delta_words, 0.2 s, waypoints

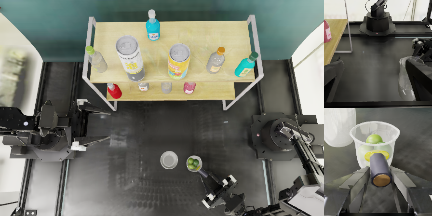R 158 851 -39, -63 14 76, 77 -1 64, 20. L -182 604 118, 100 5 0, 1 -1 -100, 68. Camera 894, -2 96 27, 100 2 0

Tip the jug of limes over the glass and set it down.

R right 1 down 1 away 2 tipright 1 close 20 L right 0 tipaway 0
